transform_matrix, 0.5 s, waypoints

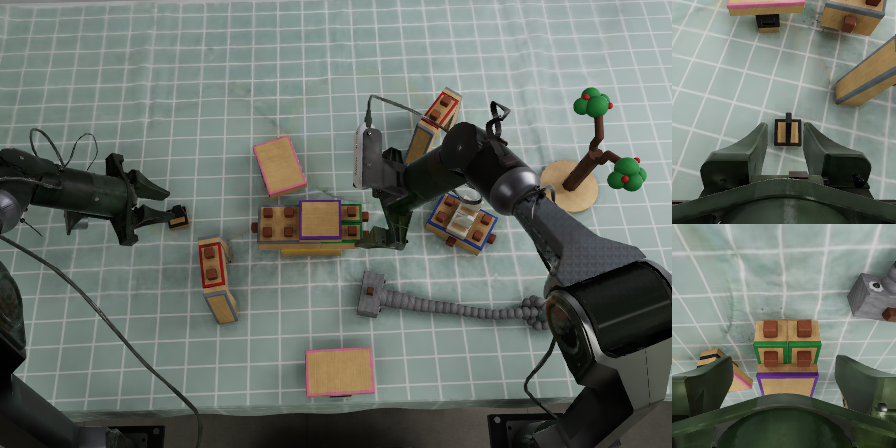R 332 -62 92, 2 57 -82, -100 3 0, 89. L 369 248 57, 17 -61 -77, -97 -26 -1, 33. Camera 3 -12 856, 38 -1 -93, -3 -100 0
right matrix: -0.023 -1.000 0.016 0.332 -0.821 0.028 0.570 -0.062 -0.570 0.000 -0.821 0.092; gripper: 0.089
left matrix: 0.196 -0.966 0.169 0.369 -0.745 -0.259 -0.614 0.248 0.637 -0.005 -0.771 0.057; gripper: 0.033

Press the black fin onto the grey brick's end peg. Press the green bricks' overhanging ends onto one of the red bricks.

right matrix: -0.016 -1.000 0.008 0.331 -0.821 0.018 0.570 -0.050 -0.570 0.002 -0.821 0.063
left matrix: 0.185 -0.970 0.157 0.369 -0.740 -0.242 -0.627 0.237 0.646 0.000 -0.763 0.034; gripper: 0.032
